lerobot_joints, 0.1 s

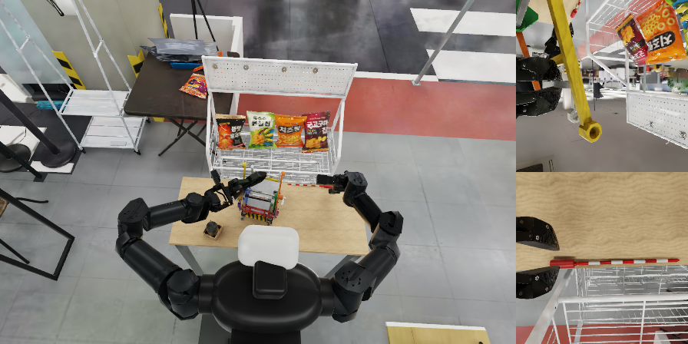R joints -66 -48 82 -65 2 19 46, 612 -366 57, 36 6 -93, 93 -6 36, 25. L joints 103 126 77 -106 163 3 -26, 525 -2 317, 53 -85 1, 0 1 100, 10. Camera -125 42 1408, 52 -1 -85, 2 -100 3
{"right_j1.pos": -66.4, "right_j2.pos": -47.6, "right_j3.pos": 81.8, "right_j4.pos": -64.9, "right_j5.pos": 1.5, "right_j6.pos": 19.1, "right_j7.pos": 46.4, "right_grip.pos": 26, "left_j1.pos": 103.4, "left_j2.pos": 126.3, "left_j3.pos": 76.6, "left_j4.pos": -106.0, "left_j5.pos": 162.7, "left_j6.pos": 2.7, "left_j7.pos": -26.1, "left_grip.pos": 10}

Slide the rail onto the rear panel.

{"right_j1.pos": -66.8, "right_j2.pos": -45.3, "right_j3.pos": 82.4, "right_j4.pos": -60.5, "right_j5.pos": 2.5, "right_j6.pos": 16.9, "right_j7.pos": 46.1, "right_grip.pos": 26, "left_j1.pos": 105.0, "left_j2.pos": 126.1, "left_j3.pos": 78.3, "left_j4.pos": -105.9, "left_j5.pos": 162.2, "left_j6.pos": 3.0, "left_j7.pos": -25.6, "left_grip.pos": 0}
